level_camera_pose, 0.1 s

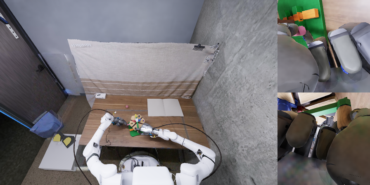R 16 1136 476, -56 83 6, 64 48 -61, 23, tips -12 -151 234, -10 -179 234, 4 -138 136, 28 -137 128, 36 -151 114. L -119 1203 586, 75 44 -50, -18 85 49, 11, tips -50 157 217, -49 176 219, -24 140 124, -1 144 121, 16 150 113. Camera 1317, 1 74 67, 100 -1 0
R504784369444583506564548439023t500500500i500500500m500500500r500500500l500500500 L470801397575544450482585549011t500500500i500500500m500500500r500500500l500500500

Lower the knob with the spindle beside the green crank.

R504784369444583506564548439000 L472801397575544451482585549000
